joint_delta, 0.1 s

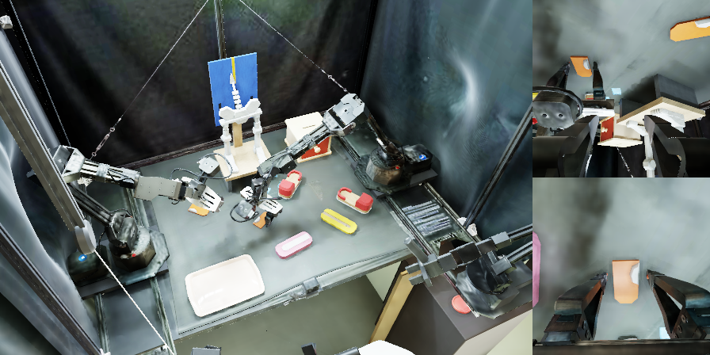R joints 0 34 -7 5 55 -32, -16 42 13, -8 13 -99, 87 49 0, 54. L joints -23 -31 49 -139 -53 106, 3 185 170, 32 -56 -77, 86 51 -1, 44. Camera -826 349 1153, 63 -26 -73, -38 -92 0

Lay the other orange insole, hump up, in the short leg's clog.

R499501502501497499468 L500500500500500500501
